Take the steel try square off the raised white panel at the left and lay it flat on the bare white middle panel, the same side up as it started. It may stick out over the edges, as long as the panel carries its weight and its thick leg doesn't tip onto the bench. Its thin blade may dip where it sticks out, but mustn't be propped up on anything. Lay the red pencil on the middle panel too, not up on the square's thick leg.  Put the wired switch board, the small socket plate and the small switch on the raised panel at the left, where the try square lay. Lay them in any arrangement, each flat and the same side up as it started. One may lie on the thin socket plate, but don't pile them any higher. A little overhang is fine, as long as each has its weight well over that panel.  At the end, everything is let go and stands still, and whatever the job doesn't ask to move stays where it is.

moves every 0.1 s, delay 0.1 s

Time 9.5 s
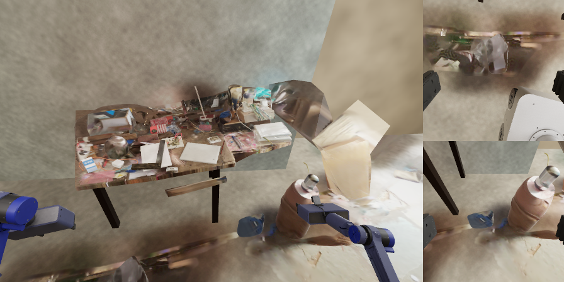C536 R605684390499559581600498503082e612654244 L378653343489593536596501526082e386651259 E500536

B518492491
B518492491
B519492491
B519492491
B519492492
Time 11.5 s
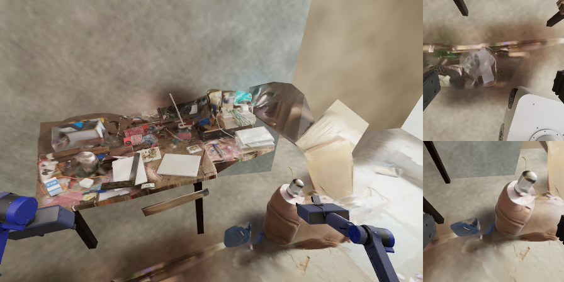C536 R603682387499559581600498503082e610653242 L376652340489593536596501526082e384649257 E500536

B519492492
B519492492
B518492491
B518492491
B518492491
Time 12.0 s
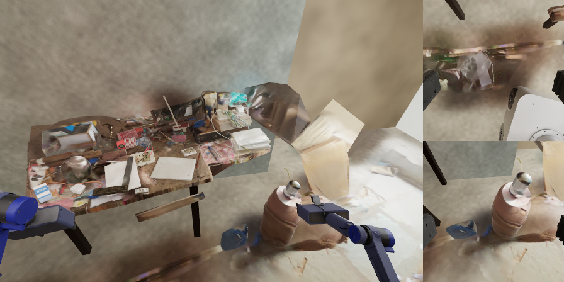C536 R604683388498559581600498503082e611654243 L378653340489593536596501527082e386650257 E500536

B519493491
B519493491
B519492491
B519492492
B519492492
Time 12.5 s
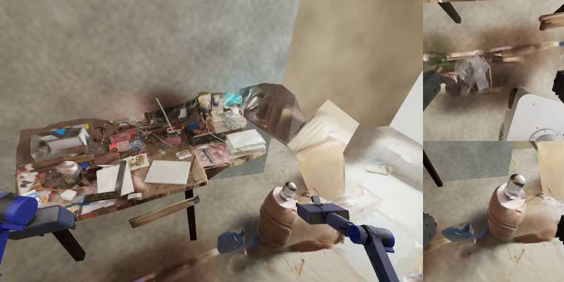C536 R606682391498559581600498504082e614653246 L380652342489593536596501527082e389649258 E500536

B519492491
B519492491
B518492491
B518492491
B518492492
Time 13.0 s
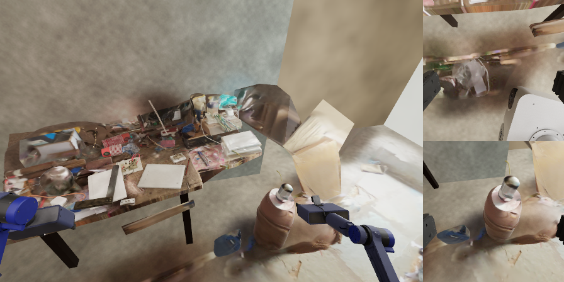C536 R607685389498559581600498504082e615655244 L381654341489593536596501527082e389652257 E500536

B519492492
B519492492
B519492491
B519493491
B519493491
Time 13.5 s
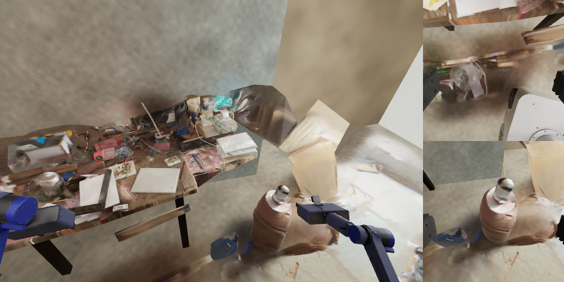C535 R605681390498559581600498504082e613652245 L379651341489593536596501527082e388648257 E500536

B518493491
B518492492
B518492492
B519492491
B519492491
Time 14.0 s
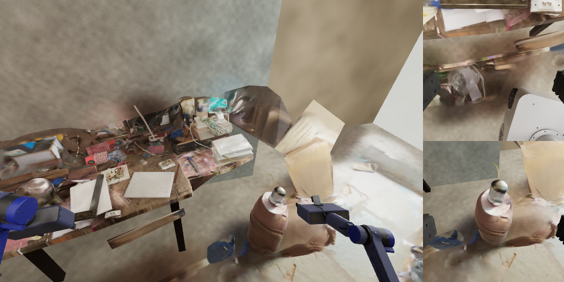C536 R606683388499559581600498503082e613654243 L379653342490593536597501526082e387650258 E500536

B519492491
B519492491
B519492492
B519492492
B519493492
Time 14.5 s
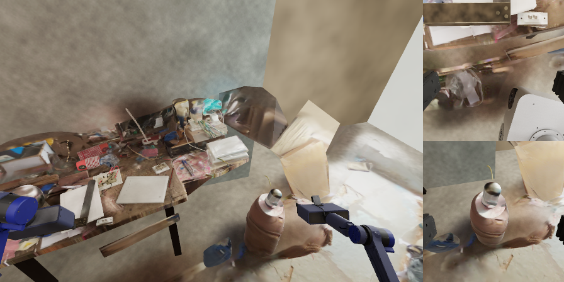C536 R605685387499559581600498503082e612655242 L378654340489593536596501526082e386652256 E500536

B519493492
B519493491
B518492491
B518492491
B518492491
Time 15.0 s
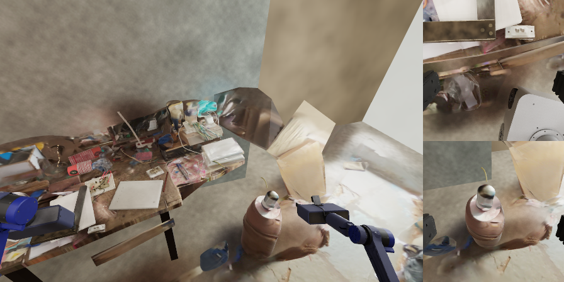C536 R607685388498559581600498504082e615656243 L381655338489593536596501528082e390652254 E500536

B519492492
B519492492
B519492491
B519492491
B519493491
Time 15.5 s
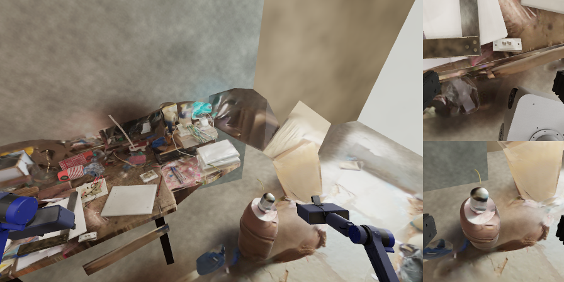C535 R607682391499559581600498503082e614653246 L381652344489593536596501526082e389649260 E500536

B519493491
B519493492
B519492492
B519492491
B519492491
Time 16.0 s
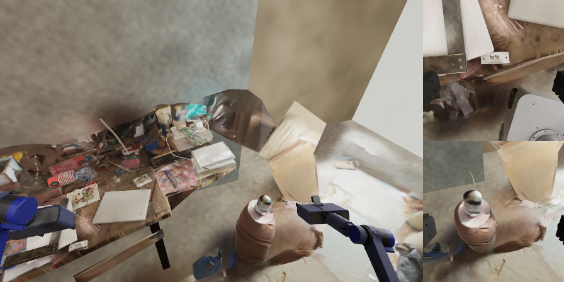C536 R605685390497559581600498505082e615656245 L380655339489593536596501528082e389652256 E500536

B518492491
B518492491
B518493492
B519493492
B519493492
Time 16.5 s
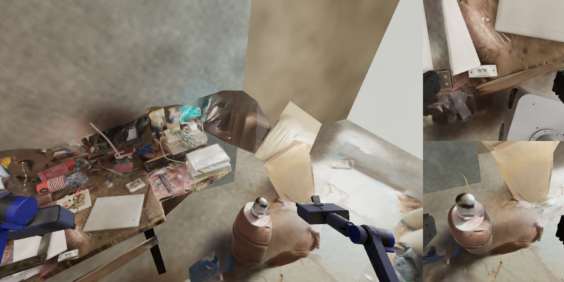C535 R606681391498559581600498503082e613652246 L379651344489593536596501527082e388648260 E500536

B519492491
B519492491
B519492491
B519492491
B519493492
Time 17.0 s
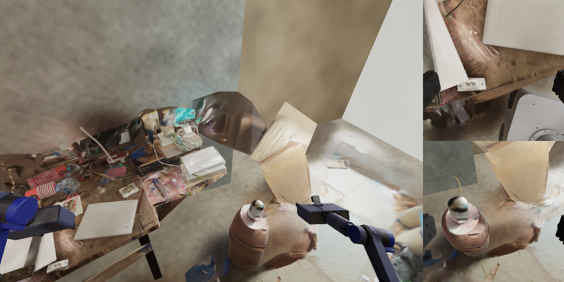C536 R607687391499559581600498502082e613658246 L380657346490593536597501526082e388654262 E500536

B519493492
B519493492
B519492492
B519492491
B519492491
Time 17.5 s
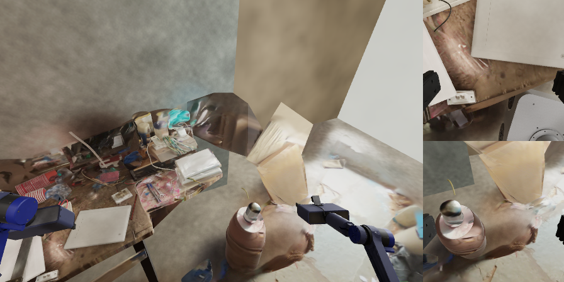C536 R605683389498559581600498503082e613654243 L379653341489593536596501527082e387650257 E500536

B519492491
B518493491
B518493492
B518493491
B519492491
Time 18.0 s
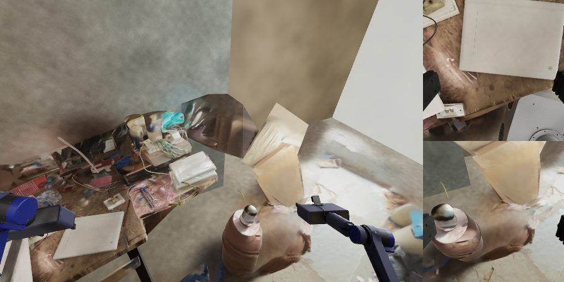C536 R606686388499559581600498503082e614657243 L380656341489593536596501526082e388654257 E500536

B519492491
B519492491
B519493492
B519493492
B519493492
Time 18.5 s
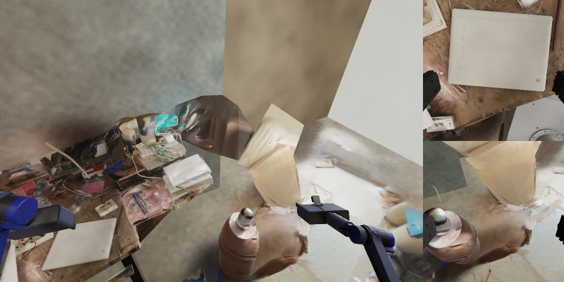C535 R603683391498559581600498504082e612654246 L377653342489593536596501527082e386650259 E500536

B519492491
B519492491
B519492491
B519493491
B519493492
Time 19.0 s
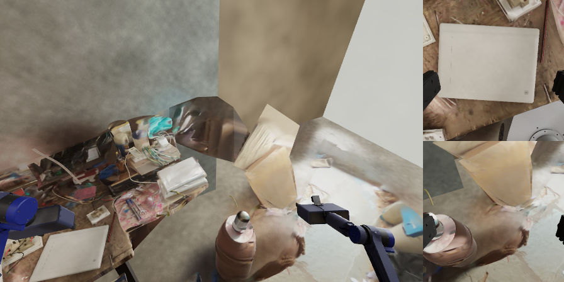C536 R604685388498559581600498504082e612656243 L378655340489593536596501527082e386653257 E500536

B519493492
B519493492
B514494494
B509496496
B505498498
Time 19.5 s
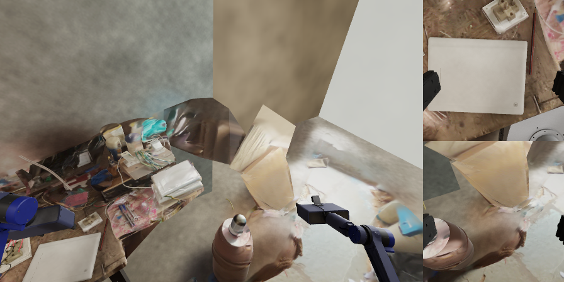C536 R602681388499559581600498503082e609652243 L376651341489593536596501526082e384648257 E502537

hold
hold
E801566
E801566
E759527
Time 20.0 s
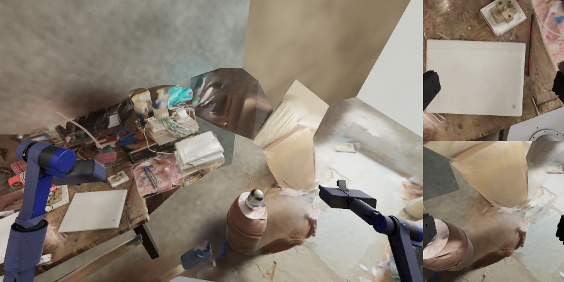C543 R624680371510559580599498489082e610651226 L393650356495593537599501512082e389647272 E519544

E690502
E618500
E546500
E508500
hold
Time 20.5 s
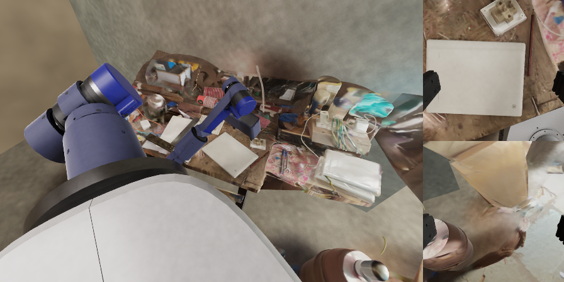C549 R689679221568559543554498416082e569650140 L532649391525593528573501431082e464646341 E560549

hold
L504504500499501501483
L508509500498501503483
L519520499495501506475
L528529499492502508481
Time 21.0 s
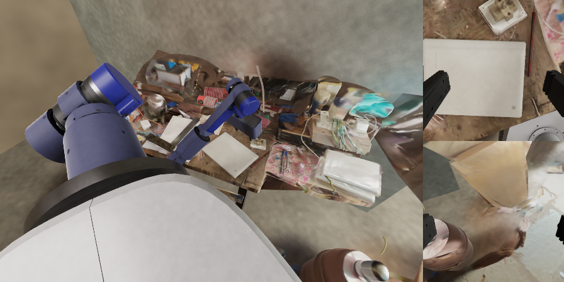C549 R689679221568559543554498416082e569650140 L535654391520595523572502431059e469645342 E560549

L535536499490503510474
L539540499489503511481
L537536499489502510483
L534532499491502509490
L524521499494502506495
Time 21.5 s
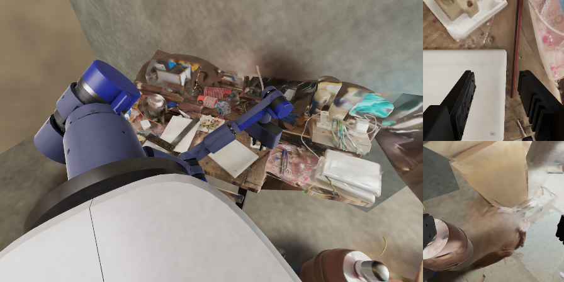C549 R689679221568559543554498416082e569650140 L553674391503600504569501427028e483640346 E560549

L515512500496501504500
L507505500
L502500500
hold
hold
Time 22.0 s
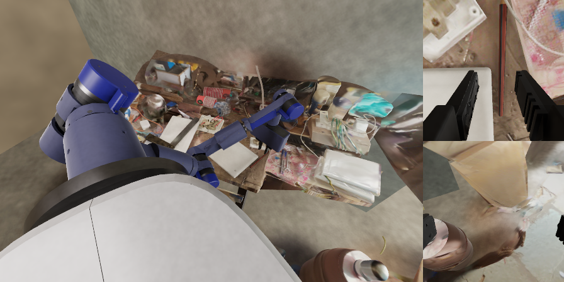C549 R689679221568559543554498416082e569650140 L557677391499600500568501427026e489636348 E560549

hold
L503505501
L506510501
L507517502
L508522503
L505520502
L501517500
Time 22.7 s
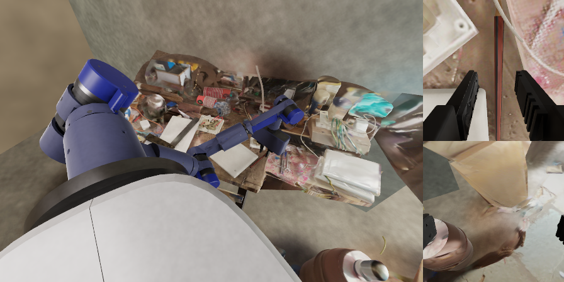C549 R689679221568559543554498416082e569650140 L560685392499600500568500427026e489636347 E560549

L500512500
L500508500
L500504500500499500473
L500501500500499500473
L500501500500500500486
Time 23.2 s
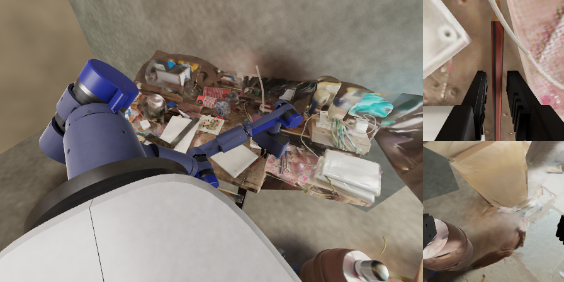C549 R689679221568559543554498416082e569650140 L560688392500600501568501427006e488637347 E560549

L500501500500500500495
L499500500500500500495
L499501500500500500495
L497501496500499500495
L494500492500497500495
L489499487500495501495
L487498485500495501495
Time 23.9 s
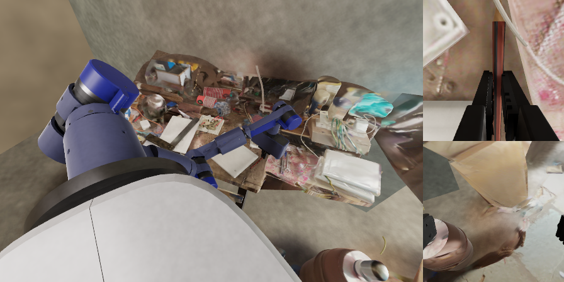C549 R689679221568559543554498416082e569650140 L558688389500600501571501430006e487638345 E560549

L488488489500494500495
L489478494500494500495
L493480497500495500495
L496486498500497500495
L498494499
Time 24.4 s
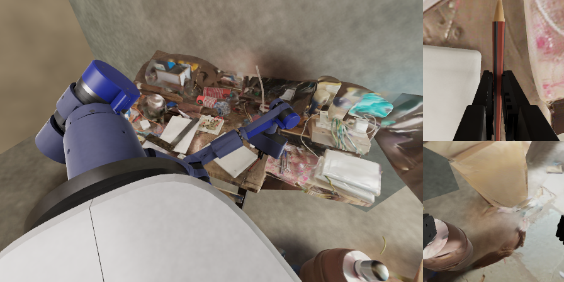C549 R689679221568559543554498416082e569650140 L554681385499600500577501436006e485640342 E560549

hold
hold
hold
L494496503500497500495
L489493505500494500495
L479493509500486500495
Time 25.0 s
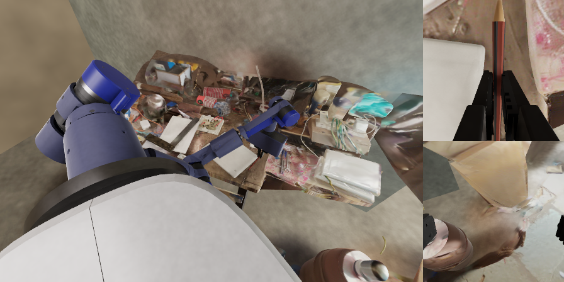C549 R689679221568559543554498416082e569650140 L552679385500600500580500440006e485641341 E560549

L472495513500479500495
L465498515500472500495
L461499516500467500495
L466503514500470500495
L473507512500475500495
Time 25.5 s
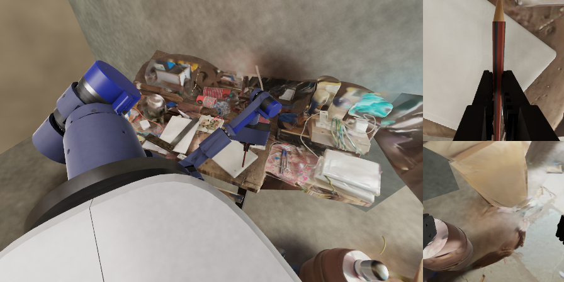C549 R689679221568559543554498416082e569650140 L534677393500600501599500487006e479644339 E560549

L483514508500487500495
L490520504
L495516501
L498511500
L500505500500500500515
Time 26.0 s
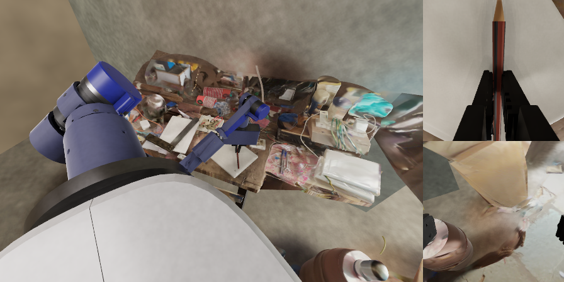C549 R689679221568559543554498416082e569650140 L529684395500600500600500499006e475646336 E560549

L500501500500500500515
L500500500500500500509
hold
hold
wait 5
L500493500500500500517
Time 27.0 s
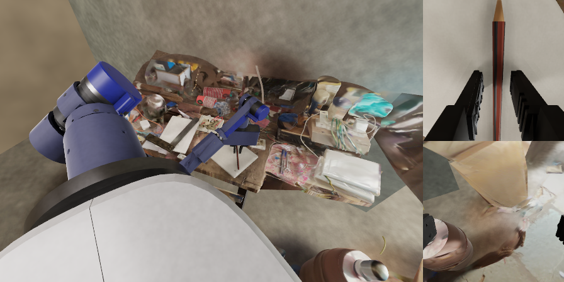C549 R689679221568559543554498416082e569650140 L529685395499600500600501499019e476645336 E560549

L500484500500500500516
L493468501500499500523
L486456501500497500517
L466463503501487500509
L448475504501477499500
